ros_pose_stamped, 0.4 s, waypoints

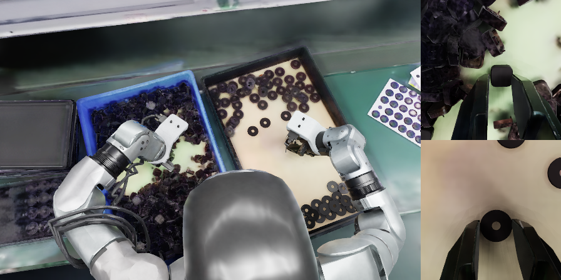R 288 -200 12, 32 38 -87, 76 -65 0, 27. L 286 124 14, 15 -15 -98, -66 -75 1, 18. Camera 50 46 756, 34 -4 -94, -11 -99 1
right_pose: {position: {x: 0.2881, y: -0.1999, z: 0.0120}, orientation: {x: -0.877, y: -0.405, z: -0.235, w: 0.108}}
right_gripper: {position: 0.0269}
left_pose: {position: {x: 0.2862, y: 0.1238, z: 0.0136}, orientation: {x: 0.930, y: -0.351, z: 0.095, w: 0.043}}
left_gripper: {position: 0.0185}

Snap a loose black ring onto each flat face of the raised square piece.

right_pose: {position: {x: 0.2865, y: -0.1987, z: 0.0120}, orientation: {x: -0.877, y: -0.405, z: -0.235, w: 0.108}}
right_gripper: {position: 0.0000}
left_pose: {position: {x: 0.2862, y: 0.1240, z: 0.0142}, orientation: {x: 0.930, y: -0.351, z: 0.096, w: 0.045}}
left_gripper: {position: 0.0000}
